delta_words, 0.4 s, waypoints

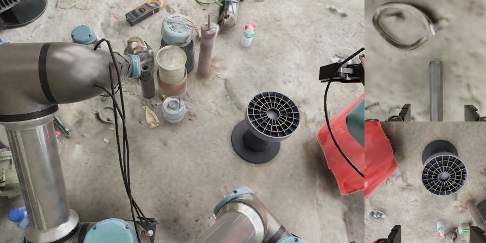R 364 484 350, 7 88 48, -99 2 10, 88. L -308 987 675, 2 100 6, -95 0 30, 71. Camera 1034, 2 89 45, 100 -2 0

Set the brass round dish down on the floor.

L up 7 away 1 tipaway 0 open 16
